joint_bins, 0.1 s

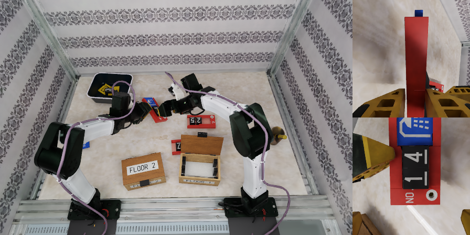R joints 29 114 85 -27 -36 12, 384 13 121, 13 73 -67, 52 -63 -58, 90. L joints -19 98 51 11 20 -59, 411 105 101, 61 -56 -56, 19 -58 79, 16. Camera -167 -41 893, 56 2 -83, -1 -100 -3

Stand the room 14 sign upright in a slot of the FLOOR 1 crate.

128 128 127 129 128 129 248 128 128 128 128 128 128 16
